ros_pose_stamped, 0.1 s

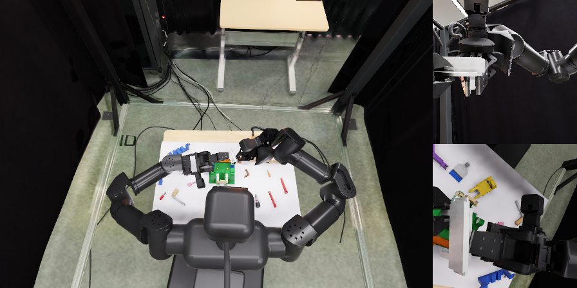R 381 -62 286, -18 60 -78, 89 44 13, 6. L 396 -8 289, 12 -94 32, 27 -28 -92, 6. Camera -88 36 1337, 46 1 -89, 3 -100 1
right_pose: {position: {x: 0.3807, y: -0.0621, z: 0.2858}, orientation: {x: -0.481, y: -0.812, z: -0.224, w: 0.241}}
right_gripper: {position: 0.0062}
left_pose: {position: {x: 0.3959, y: -0.0080, z: 0.2893}, orientation: {x: 0.032, y: 0.581, z: -0.800, w: 0.146}}
left_gripper: {position: 0.0057}

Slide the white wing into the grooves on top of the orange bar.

right_pose: {position: {x: 0.3807, y: -0.0621, z: 0.2858}, orientation: {x: -0.482, y: -0.812, z: -0.224, w: 0.241}}
right_gripper: {position: 0.0000}
left_gripper: {position: 0.0194}
